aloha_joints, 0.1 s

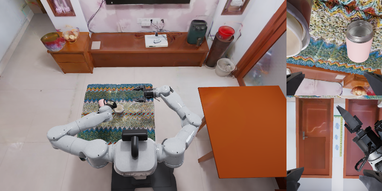R joints -32 -52 23 -73 -120 3 -59, 482 34 294, 0 99 -12, -100 0 0, 77. L joints 21 -20 2 -123 64 -3 -65, 453 255 163, 65 14 -75, -26 96 -5, 78. Camera -163 -47 1362, 51 0 -86, -1 -100 -1
[0.366, -0.352, 0.040, -2.152, 1.110, -0.060, -1.132, 0.99, -0.554, -0.916, 0.394, -1.275, -2.090, 0.057, -1.028, 0.98]

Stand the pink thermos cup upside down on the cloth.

[0.303, -0.394, -0.015, -1.997, 0.905, -0.217, -1.134, 1.00, -0.554, -0.916, 0.394, -1.275, -2.090, 0.057, -1.028, 1.00]
